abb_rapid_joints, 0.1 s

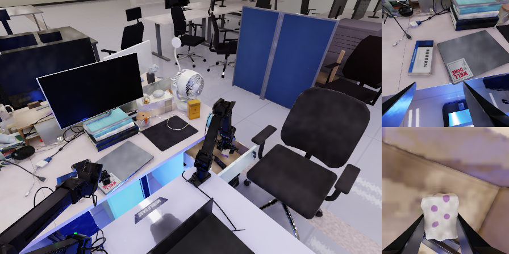R joints -72 133 56 5 -2 -1, 125 -669 70, 10 -28 -96, -93 -36 1, 49. L joints -54 51 36 -35 -35 -32, 216 165 367, 73 -11 -67, -16 -99 -1, 87. Camera -497 217 1124, 59 -52 -62, -67 -75 0
T_ROB_R: MoveAbsJ [-72.4,133.0,56.4,5.2,-2.4,-1.0], vmax, fine, tool0;
T_ROB_R: g_MoveTo 49.1;
T_ROB_L: MoveAbsJ [-54.4,50.8,36.2,-35.4,-34.7,-32.3], vmax, fine, tool0;
T_ROB_L: g_MoveTo 86.5;

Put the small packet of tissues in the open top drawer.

T_ROB_R: MoveAbsJ [-72.4,135.8,56.7,7.8,-1.9,-0.6], vmax, fine, tool0;
T_ROB_R: g_MoveTo 38.4;
T_ROB_L: g_MoveTo 87.1;
